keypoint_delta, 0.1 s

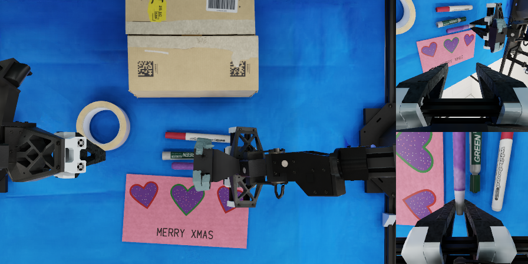R 73 815 -48, -32 94 -6, 3 7 100, 10. L -155 590 -14, 62 78 0, 78 -62 -1, 40. Camera 851, 2 100 3, 100 -2 0

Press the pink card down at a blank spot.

R501510498507502509506501489 L500500500504497500497503500
